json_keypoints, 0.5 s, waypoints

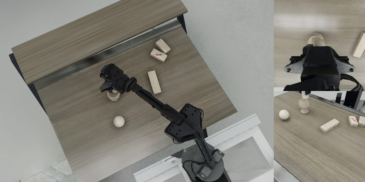R 369 177 105, 1 0 -100, 7 -100 1, 28. Camera 50 240 1099, 26 -12 -96, -42 -91 0
{"arm": {"points": [367.9, 177.6, 224.8, 367.6, 201.1, 104.6, 370.8, 152.9, 104.9]}}

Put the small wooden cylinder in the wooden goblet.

{"arm": {"points": [364.4, 187.0, 219.5, 365.7, 196.3, 99.5, 367.1, 176.3, 99.6]}}
